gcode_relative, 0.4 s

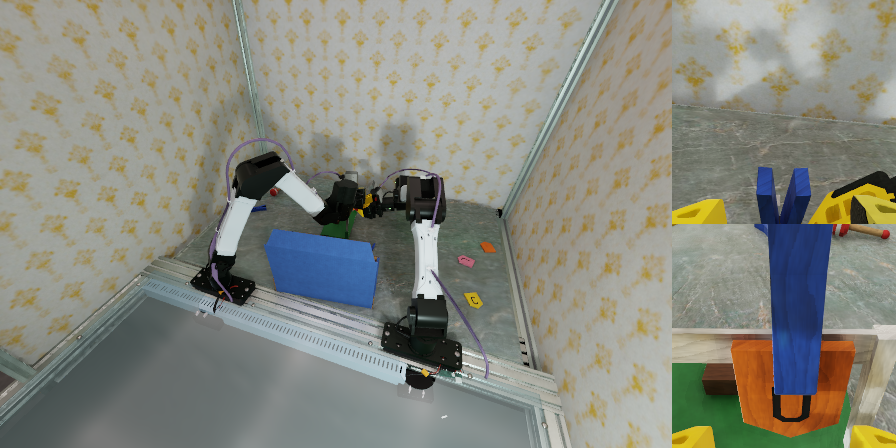R 475 -16 72, -10 97 -24, 100 10 0, 49. L 452 10 155, 99 5 -14, 6 -99 11, 44. Camera -395 -209 710, 73 25 -64, 32 -95 0

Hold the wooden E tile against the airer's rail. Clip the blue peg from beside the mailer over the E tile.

T1 G91 G1 X1.6 Y-10.7 Z2.5 A0.0 B0.0 C0.0 S48.2
T2 G91 G1 X-11.4 Y-0.7 Z4.9 A0.2 B0.0 C0.3 S44.2
